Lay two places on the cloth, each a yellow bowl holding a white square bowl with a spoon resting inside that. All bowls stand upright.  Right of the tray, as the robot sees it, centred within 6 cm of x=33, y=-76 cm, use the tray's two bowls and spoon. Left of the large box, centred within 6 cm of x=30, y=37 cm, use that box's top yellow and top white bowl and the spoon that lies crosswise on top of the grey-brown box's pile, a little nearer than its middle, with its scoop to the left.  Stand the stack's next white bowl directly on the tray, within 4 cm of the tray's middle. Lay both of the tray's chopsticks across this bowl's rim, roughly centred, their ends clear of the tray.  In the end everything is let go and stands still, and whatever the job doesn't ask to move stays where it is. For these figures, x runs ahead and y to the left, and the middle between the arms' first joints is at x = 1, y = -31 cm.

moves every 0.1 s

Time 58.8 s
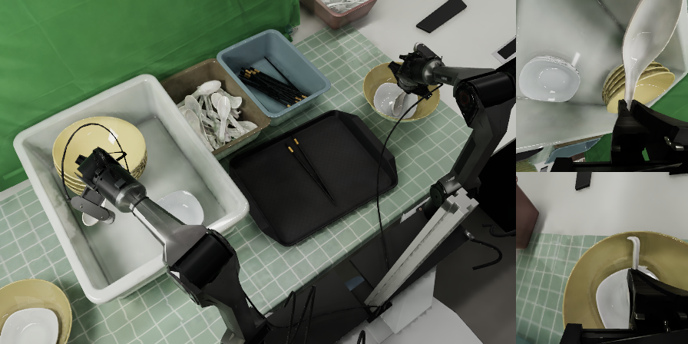C560 R611756468526584548570517431003 L419724371480588542414464535013

R499514497 L477499465502484494490
R500513496 L476499466503484494490
R499513496497499499522 L476499466503485494490
R499513495497499499522 L476498466503485495490
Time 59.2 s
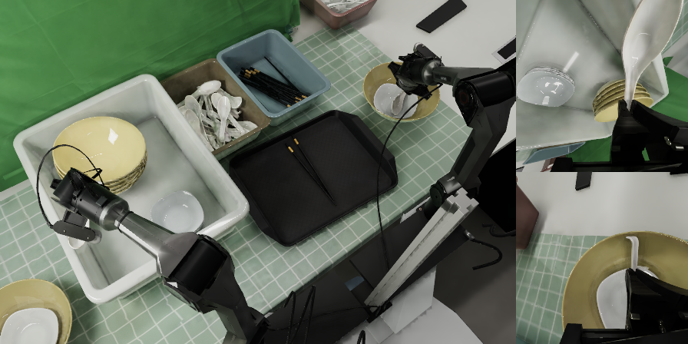C560 R611757468527584548570517431016 L410723359477588541407468519013

R499512496497499499514 L475498467503484495490
R498509497 L474500468504484495490
R497503497 L473502469504484495490
R496497496 L473504469504485496490
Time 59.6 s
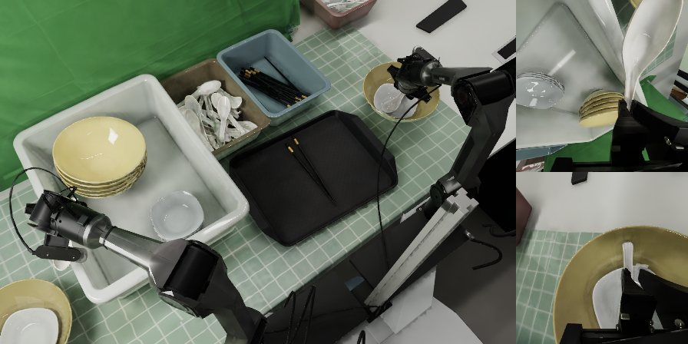C560 R611759467527585546570515430023 L400722347473588540405470502013

R495487494 L474508469504485495490
R494479491 L475511470504486495490
R495472490 L475516471504486495490
R496469491 L475519472503487495490
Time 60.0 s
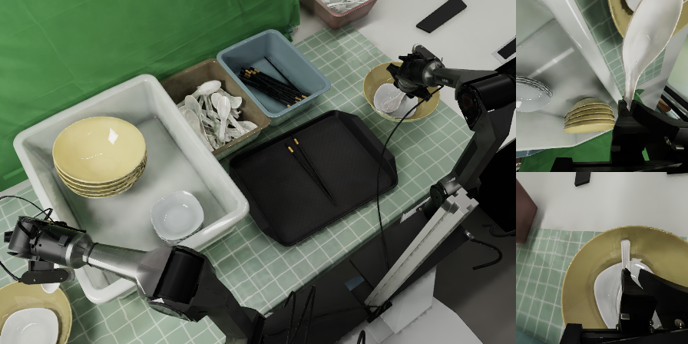C560 R609754464527585546571515431023 L392726337472588538404475487013

R497472495 L475521473504487495490
R498477498 L474523474504487496490
R498486499 L474523474504487497490
R499491500 L473523474504487498490
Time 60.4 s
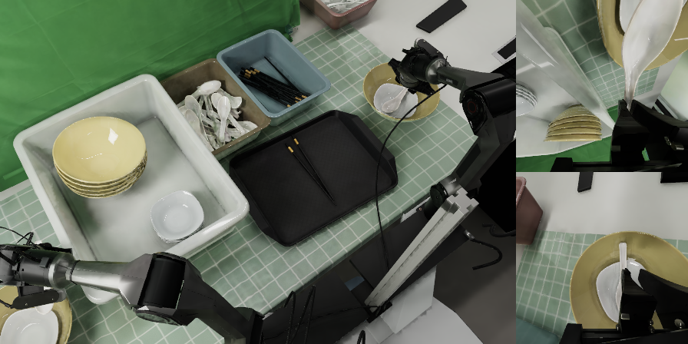C560 R609749463527585546571515431023 L384734327471588537405480474013

R499493500 L473523474504487498490
R498493500 L473523474505487498490
R498493500 L473523473505488498490
R498493501 L473523473505488498490
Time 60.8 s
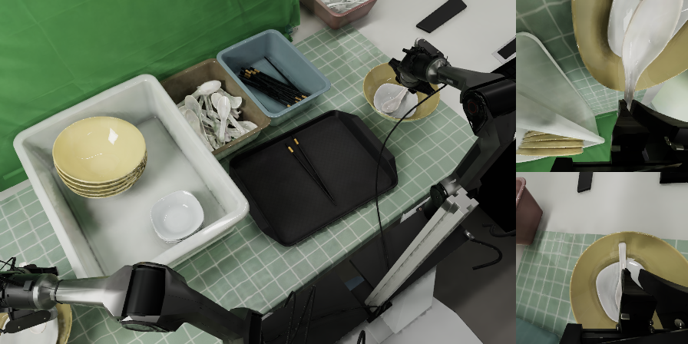C560 R609748463527585546571515431023 L376742318469588536409484462013

R499494501 L474523474504488498490
R499497500 L475522475504489498490
L479521479503490499490
L483520483503492499490
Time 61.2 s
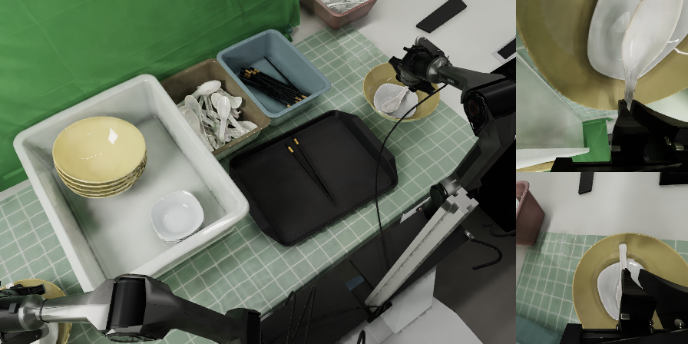C560 R609747463527585546571515431023 L368749309468588536413487453013

L488518490503494500490
L492516495502496500490
L496514498502497500490
L499514499
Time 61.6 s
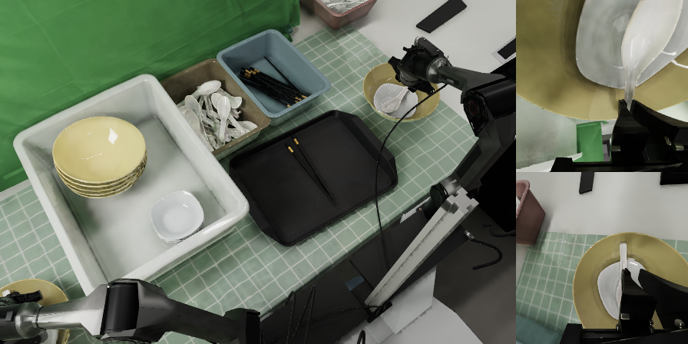C560 R608747463527585546571515431023 L366754307466587536415488449013

L500512500
L501511500
L501508500
L502507500
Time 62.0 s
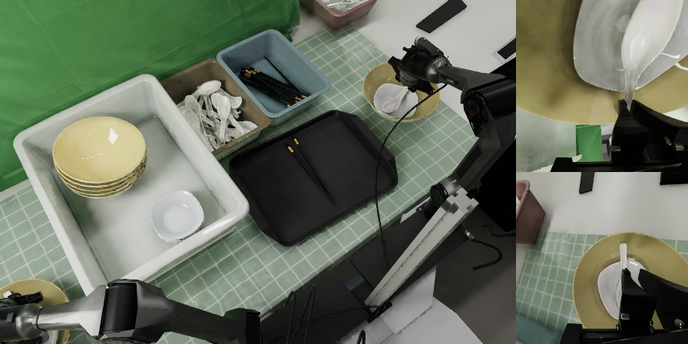C560 R608747463527585546571515431023 L365755307466587536415488449013

L502506500500499499514
L502506500500499499512
L502505500500499499509
L502505500
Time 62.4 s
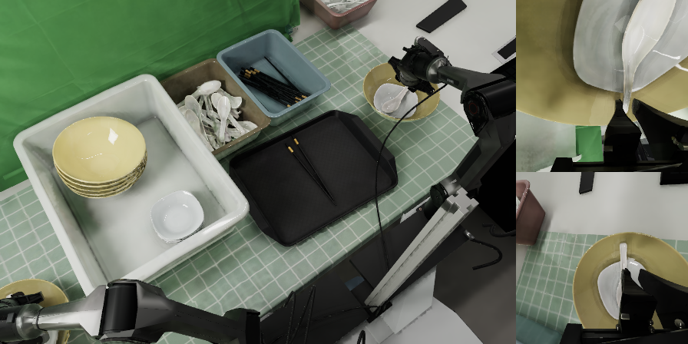C560 R608747463527585546571515431023 L366756307466587536415488449024

L502505500
L501503500
L501502500
hold
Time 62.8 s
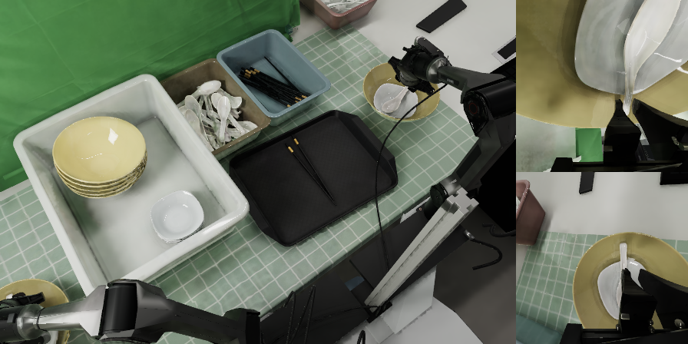C560 R608747463527585546571515431023 L366757307466587536415488449024

L501498499
L502494498
L504485496
L506479495
L506477494
L504476495
L503477496
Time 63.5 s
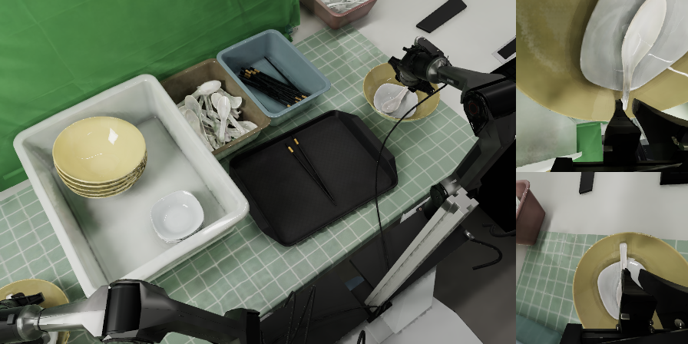C560 R608747463527585546571515431023 L367753306467587536415489448024

L502477496
L501478496
L501479496
L501482497
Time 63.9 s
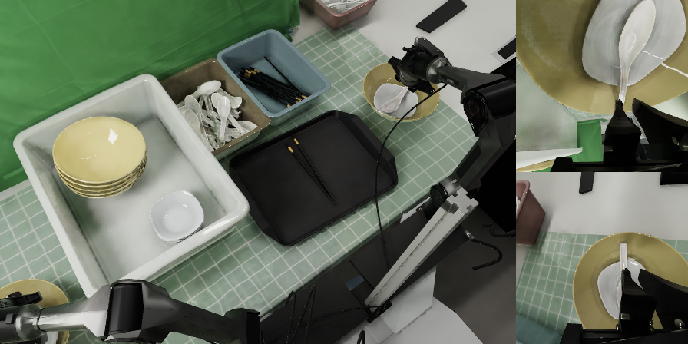C560 R608747463527585546571515431023 L368749306467587536415489448024

L501482497
L500482497
L500482497
L500484497
